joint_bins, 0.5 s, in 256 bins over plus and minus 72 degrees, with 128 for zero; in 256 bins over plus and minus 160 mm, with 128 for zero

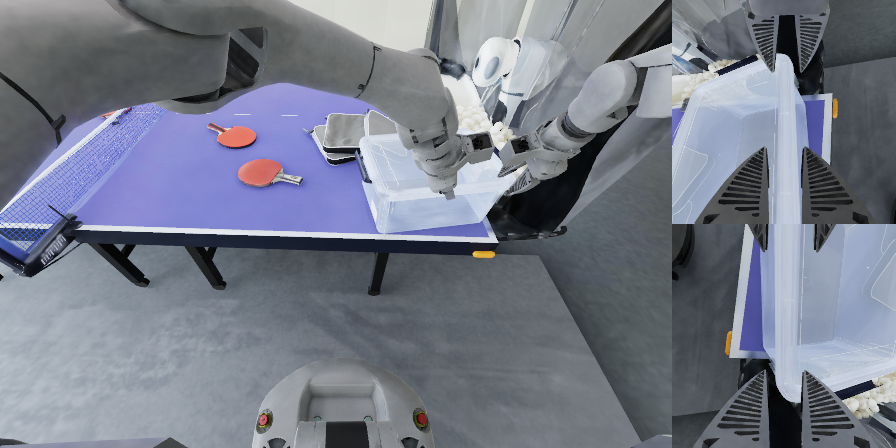R joints 82 -67 -154 -103 12 -20 41, 604 -432 184, 41 -8 -91, 91 14 40, 44. L joints -50 -5 114 -76 -84 37 4, 585 -270 186, 43 -46 -78, -90 -13 -42, 45. Base. Head 0 48. Camera 48 25 651, 66 0 -75, 0 -100 0

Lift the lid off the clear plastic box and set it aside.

128 128 128 127 128 126 127 0 128 128 128 127 128 128 129 0 128 128 128 128 128
